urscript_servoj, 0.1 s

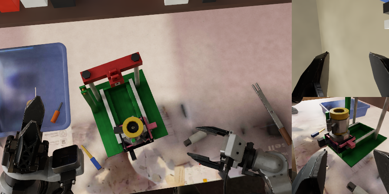R joints 9 -42 -23 -41 43 30 58, 204 -106 129, 41 89 -21, 91 -42 0, 58. L joints -58 39 40 -38 38 -21 -47, 223 167 453, 59 -40 70, 79 9 -61, 50. Camera 107 22 899, 27 -3 -96, -9 -100 0
servoj([0.1586, -0.7267, -0.4063, -0.7145, 0.7503, 0.5319, 1.0138]) # right
rq_move(68) # right
servoj([-1.0067, 0.6822, 0.6963, -0.6669, 0.6658, -0.3584, -0.8201]) # left
rq_move(95) # left

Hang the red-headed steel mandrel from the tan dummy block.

rq_move(65) # right
servoj([-1.1181, 0.5917, 0.7179, -0.6046, 0.8164, -0.1880, -0.7621]) # left
rq_move(94) # left
